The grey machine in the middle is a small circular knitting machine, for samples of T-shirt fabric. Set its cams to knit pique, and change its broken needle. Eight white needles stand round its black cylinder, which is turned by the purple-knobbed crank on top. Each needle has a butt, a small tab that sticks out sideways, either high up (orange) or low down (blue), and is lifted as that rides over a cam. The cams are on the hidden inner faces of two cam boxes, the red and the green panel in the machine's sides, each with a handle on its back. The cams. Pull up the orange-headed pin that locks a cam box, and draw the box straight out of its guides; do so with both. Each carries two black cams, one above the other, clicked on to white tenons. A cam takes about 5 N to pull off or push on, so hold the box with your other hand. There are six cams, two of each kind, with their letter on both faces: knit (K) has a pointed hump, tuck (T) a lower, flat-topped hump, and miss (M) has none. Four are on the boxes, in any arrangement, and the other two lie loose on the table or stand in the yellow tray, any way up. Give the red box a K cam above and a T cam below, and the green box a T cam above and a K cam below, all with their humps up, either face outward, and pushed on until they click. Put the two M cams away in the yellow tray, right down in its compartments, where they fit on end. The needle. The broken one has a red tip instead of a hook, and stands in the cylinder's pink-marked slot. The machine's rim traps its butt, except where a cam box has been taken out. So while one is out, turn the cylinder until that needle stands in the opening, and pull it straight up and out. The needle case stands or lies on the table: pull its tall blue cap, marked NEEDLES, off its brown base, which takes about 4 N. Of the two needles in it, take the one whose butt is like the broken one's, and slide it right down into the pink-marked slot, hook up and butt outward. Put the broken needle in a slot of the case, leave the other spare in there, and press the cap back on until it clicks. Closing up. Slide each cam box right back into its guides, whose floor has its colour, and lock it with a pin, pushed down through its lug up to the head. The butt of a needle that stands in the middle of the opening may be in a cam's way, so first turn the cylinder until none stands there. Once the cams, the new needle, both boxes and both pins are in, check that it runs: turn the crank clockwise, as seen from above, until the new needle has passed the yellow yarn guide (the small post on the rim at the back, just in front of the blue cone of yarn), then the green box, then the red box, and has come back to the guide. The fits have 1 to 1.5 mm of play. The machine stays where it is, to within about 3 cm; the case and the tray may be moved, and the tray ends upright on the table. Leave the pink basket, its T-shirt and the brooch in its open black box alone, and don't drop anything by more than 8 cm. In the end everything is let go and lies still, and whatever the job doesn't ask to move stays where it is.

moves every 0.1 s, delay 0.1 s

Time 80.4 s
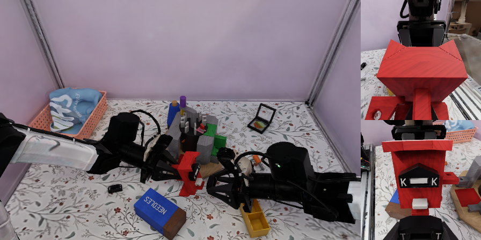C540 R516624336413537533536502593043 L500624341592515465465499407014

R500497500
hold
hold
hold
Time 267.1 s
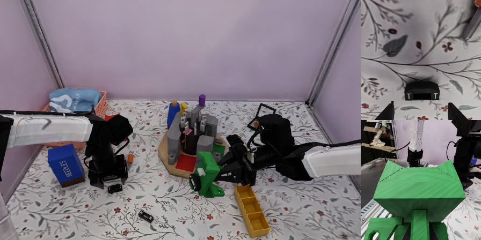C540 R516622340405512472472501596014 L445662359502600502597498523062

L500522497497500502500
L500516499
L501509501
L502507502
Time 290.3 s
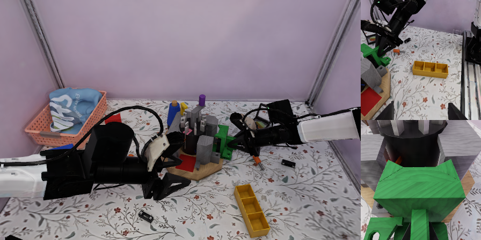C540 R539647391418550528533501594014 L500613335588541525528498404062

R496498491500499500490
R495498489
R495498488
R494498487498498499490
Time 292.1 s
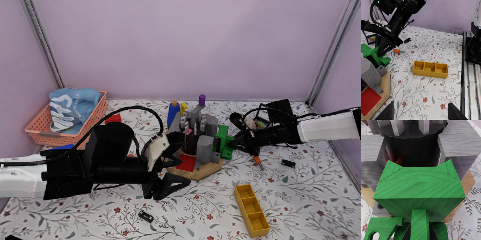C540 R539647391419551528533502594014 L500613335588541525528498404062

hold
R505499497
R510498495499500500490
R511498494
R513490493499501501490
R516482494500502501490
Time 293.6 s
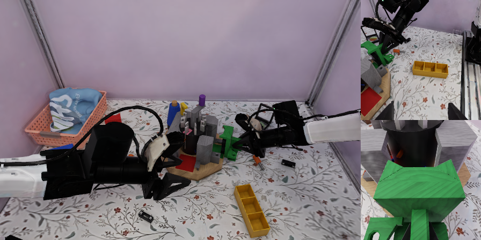C540 R543646390419551529534501594014 L500613335588541525528498404062

R502491498
R501496498
hold
R499502498
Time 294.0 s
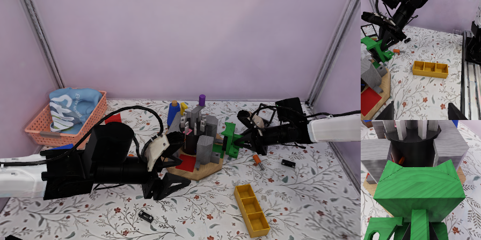C540 R544643389419550530535500594014 L500613335588541525528498404062

R499502499
hold
hold
hold
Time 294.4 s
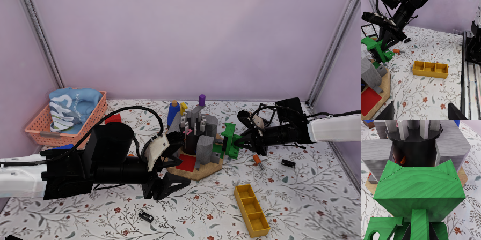C540 R544643389418550530534500594014 L500613335588541525528498404062

R499502501
R499502501
R499502501
hold
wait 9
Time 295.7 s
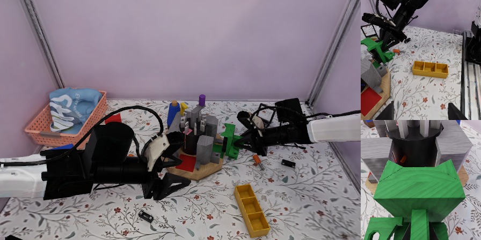C540 R544644389418550529534501594014 L500613335588540525528498404062

R500498501
R498500502
R495502502
R493503502
R492504502500499500490
R490504503
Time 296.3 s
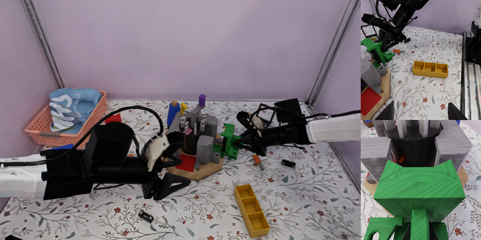C540 R543644389418550529534500594014 L500613335588540525528498404062

R492503503499499500490
R491500505
R490497506501499500490
R490495506
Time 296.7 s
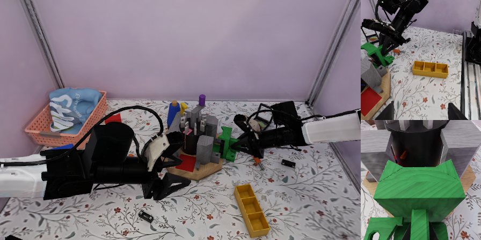C540 R541647389418550527533502595014 L500613335588540525528498404062

R489496507
R489496507501499500490
R490496508
R489496507
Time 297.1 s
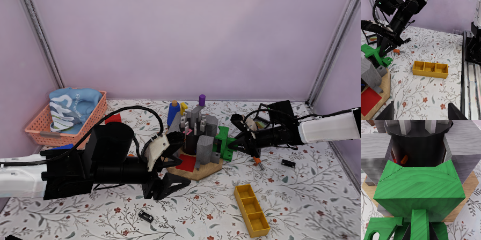C540 R539647390417550526531501595014 L500613335588540525528498404062

R489496505501499499490
R488496504
R490497504
R491497505
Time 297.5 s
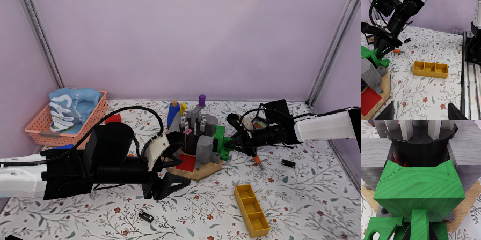C540 R536647390417550525529501596014 L500613335588540525528498404062

R490497505
R488497505
R490497505
R490497505
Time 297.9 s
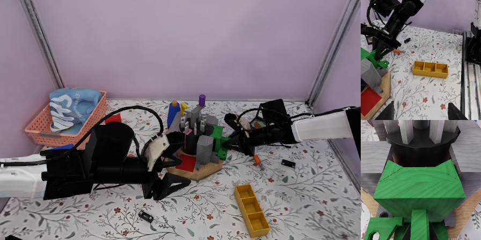C540 R534647391417550525529500596014 L500613335588540525528498404062

R489497505
R488498505
R489498504
R488498503500500500490
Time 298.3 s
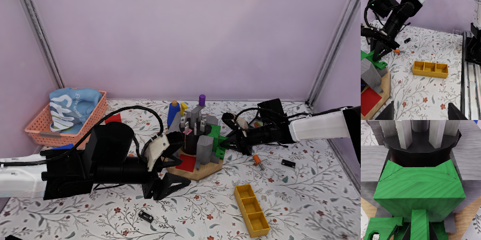C540 R532647392417550525529500596014 L500613335588540525528498404062

R488498503
R486498503
R488498502
R491498502
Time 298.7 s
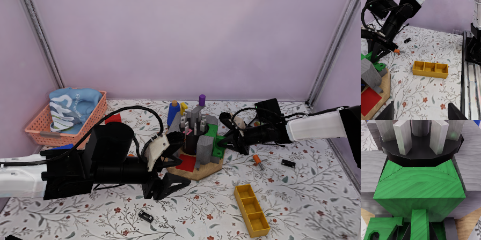C540 R530647392417549525529500596014 L500613335588540525528498404062

R493498501
R494498501
R494498501
R494499501
R495498501
R496498500
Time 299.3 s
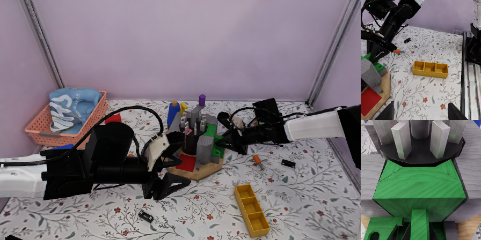C540 R529647393417550525529500596014 L500613335588540525528498404062

R496498500
R497499500500499499520
R497498500500499500520
R513500490494501497519
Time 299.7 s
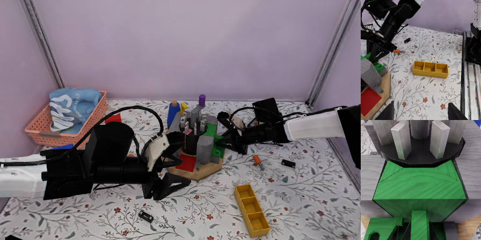C540 R528646393417549525528499596031 L500613335588540525528498404062

R534507479487502493500
R550505471477511488500
R562501464469518482500
R560498465467524478500
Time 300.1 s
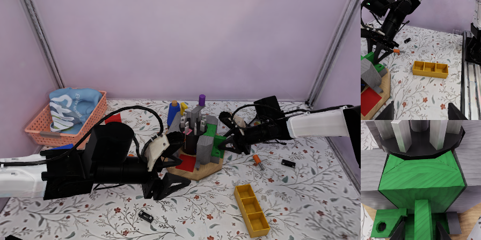C540 R533647390420556522532508594033 L500613335588540525528498404062

R555499466466526475500
R549508477466528473500
R547515487466529470500
R548520492466529468500
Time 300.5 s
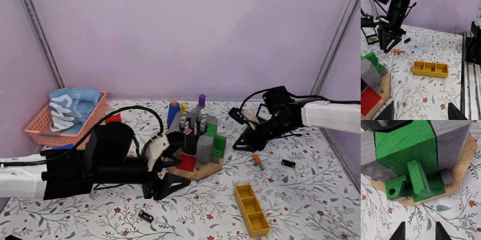C540 R546642386440577521558523579033 L500613335588540525528498404062

R548528493465528466500
R552533486464528463500
R556529479464527461500
R556519480470526460500
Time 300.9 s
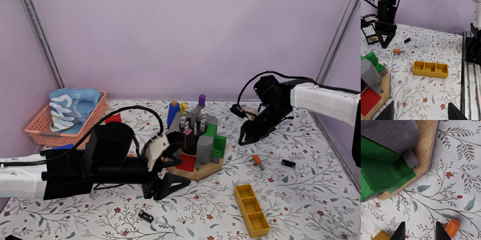C540 R553647391468594511581521555033 L500613335588540525528498404062

R556511483474524461500
R545518486481518469500
R534527488485512477500
R527525484487507485500
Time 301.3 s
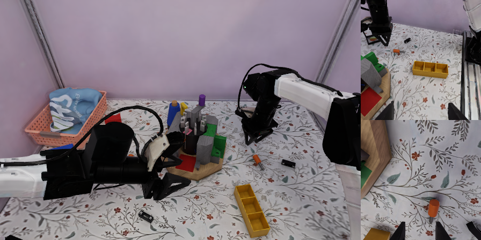C540 R560651393493600501593506537033 L500613335588540525528498404062

R521516486490504489500
R518505488493502492500
R517500489495502494500
R517500488494501494500
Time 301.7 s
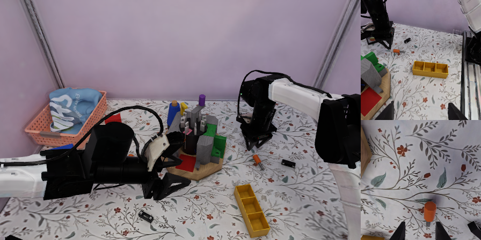C540 R562655393497600497594504535033 L500613335588540525528498404062

R517501488494501494500
R516501488494501495500
R512501491496501496500
R508501494497501498500
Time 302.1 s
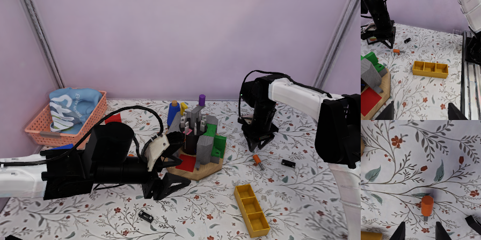C540 R564655390501600494594501535033 L500613335588540525528498404062

R506502497
R504502498
R502502499
R500502499
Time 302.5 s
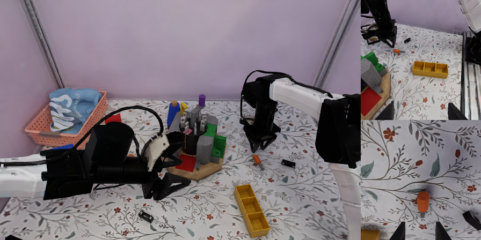C540 R565655390502600492594501534033 L500613335588540525528498404062

hold
hold
hold
R499511504503501501506
R500523508505503502506
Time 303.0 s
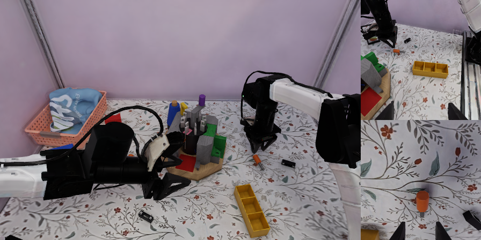C540 R566656389503600491594501534035 L500613335588540525528498404062

R501528507505503502500
R500522510506503502500
R500516509505502502500
R500514504503501501500
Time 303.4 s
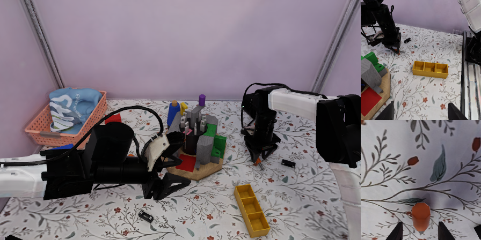C540 R567665387503599490595500532039 L500613335588540525528498404062

R500509503
R499504504
R498500506503501502500
R499500505
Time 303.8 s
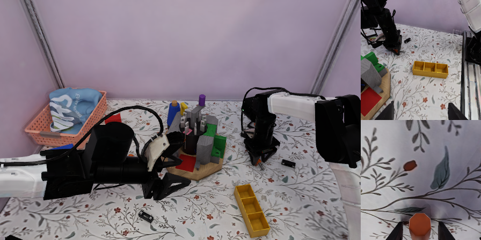C540 R567668386503599489595501532039 L500613335588540525528498404062

R499500505
R499500505
R499500505
R499500505
R499500505
R499500505502500501460
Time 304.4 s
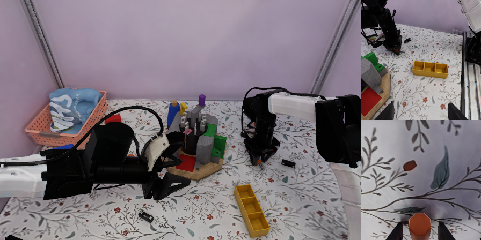C540 R567668386503599489595501532039 L500613335588540525528498404062

R499500504502500500460
R499500502501500500480
R499500502501500500483
R500500502501500500483
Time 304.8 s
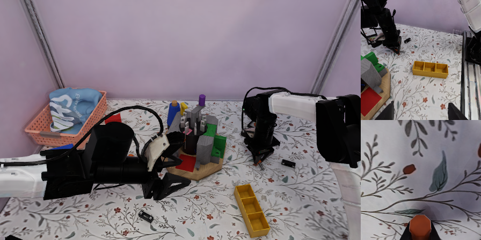C540 R567668387502600491595501531017 L500613335588540525528498404062

R499500501501500499483
R485480509506497508490
R470460516511494516490
R457441519518490525490
R448423518523486531490
R446411512527483534490
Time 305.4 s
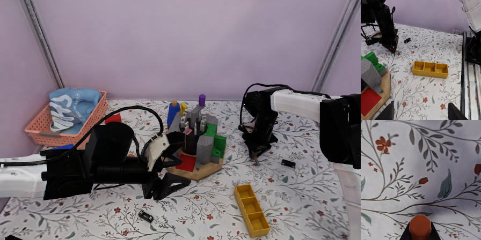C540 R560659393487599504593511535017 L500613335588540525528498404062

R446412503527480534490
R444416500530476533490
R442418501534473532490
R443428500537472532490
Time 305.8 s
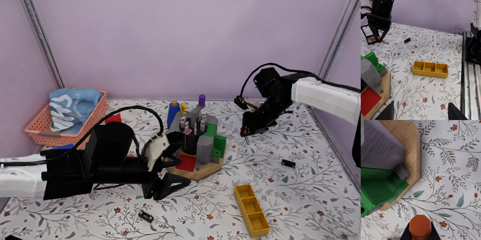C540 R548636395457586527581524553017 L500613335588540525528498404062

R444434499539471531490
R447449497538471529490
R448458497538471528490
R453464490538470526490
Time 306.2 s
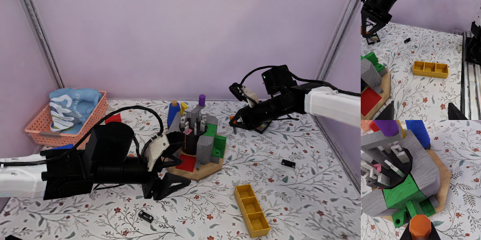C540 R537626394431562538562522576017 L500613335588540525528498404062

R458465482539470524490
R466466472538472522490
R472467465537473520490
R480480468528479514490
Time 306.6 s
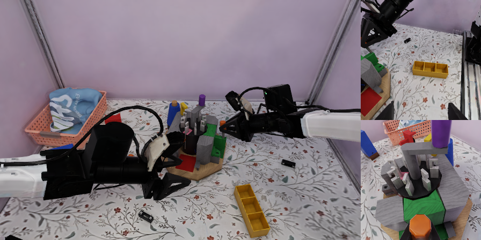C540 R530628388415539535542511590017 L500613335588540525528498404062

R486494474519485509490
R489500484513489506490
R490504489509492504490
R491508492506493503490
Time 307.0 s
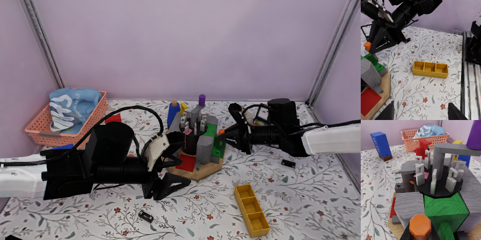C540 R528630383410530532534502594017 L500613335588540525528498404062

R491516493502494501490
R492516492500494500490
R492509493501494500490
R492502493502494501490
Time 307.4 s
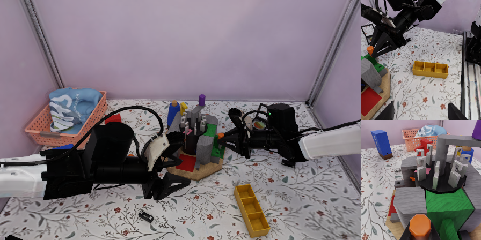C540 R528634383410529532534502594017 L500613335588540525528498404062

R491499493502494501490
R492500493502494501490
R492501493501494500490
R493502494501495500490
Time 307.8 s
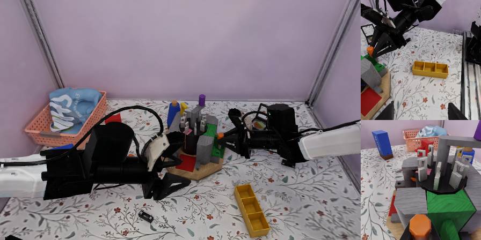C540 R528633382409528531532501595017 L500613335588540525528498404062

R495502496501496500490
R498500499
R499498501
R500497502
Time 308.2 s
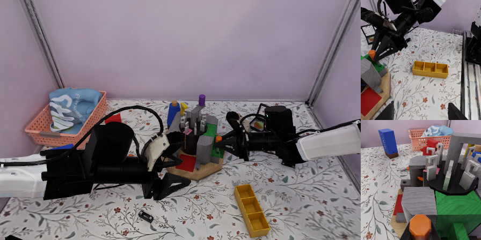C540 R526635380408528527528501596017 L500613335588540525528498404062

R500497503
R500497503
R500497503
R500497503
R500498502
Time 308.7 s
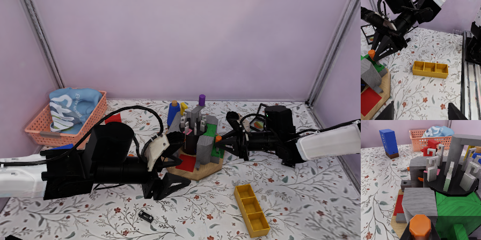C540 R526634381408528527528500596017 L500613335588540525528498404062

hold
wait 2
R501501502501501500490
R500502503502501501490
R500506502
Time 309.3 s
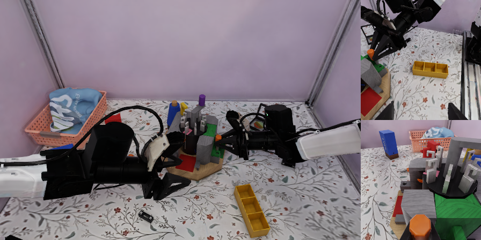C540 R526634381408528527528500596017 L500613335588540525528498404062

R500509502
R501510500
R501510499
R502512498499501499490
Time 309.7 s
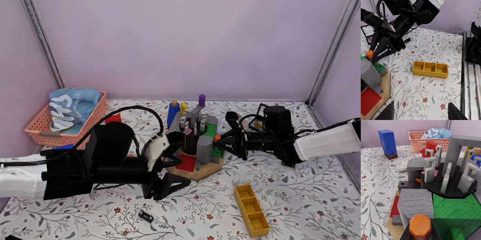C540 R525635382407526527528498596017 L500613335588540525528498404062

R503515496
R503515496497501499490
R503513496
R503510496
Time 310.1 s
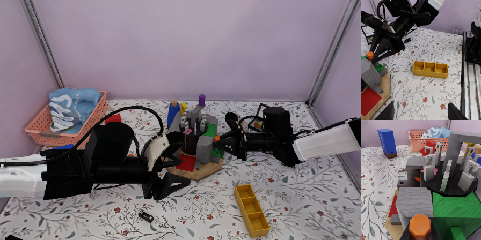C540 R525637382407527527528498596017 L500613335588540525528498404062

R503509495
R503508495
R502507496
R501504499
